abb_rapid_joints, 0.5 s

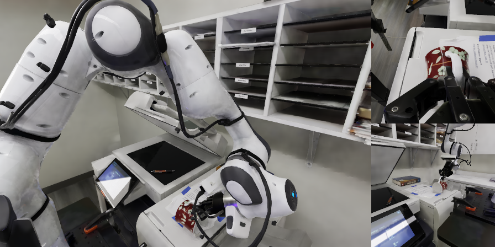R joints -19 34 -20 -118 49 102 16, 418 -145 112, 0 79 -61, 100 -1 -2, 14. Camera 11 -460 616, 70 63 -34, 67 -74 -1
MoveAbsJ [-19.3,34.5,-20.3,-118.3,49.5,102.0,16.1], vmax, fine, tool0;
g_MoveTo 13.7;

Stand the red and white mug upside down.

MoveAbsJ [-20.4,35.2,-18.7,-117.9,49.7,100.8,15.0], vmax, fine, tool0;
g_MoveTo 23.9;
